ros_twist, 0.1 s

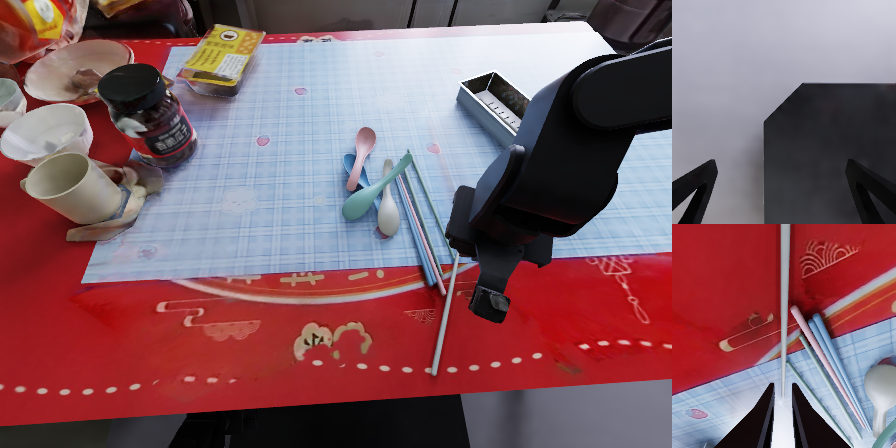R 387 -151 60, 9 -3 -100, 36 93 1, 13. L 219 274 -383, 35 0 -94, 0 -100 0, 99. Base. Camera 221 27 422, 50 0 -86, -1 -100 -1

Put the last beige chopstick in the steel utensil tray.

right_twist: {linear: {x: -0.013, y: 0.000, z: -0.033}, angular: {x: 0.00, y: 0.00, z: 0.00}}
right_gripper: {position: 0.013}
left_twist: {linear: {x: 0.000, y: 0.000, z: 0.000}, angular: {x: 0.00, y: 0.00, z: 0.00}}
left_gripper: {position: 0.099}
cmd_vel: {linear: {x: 0.000, y: 0.000}, angular: {z: 0.00}}
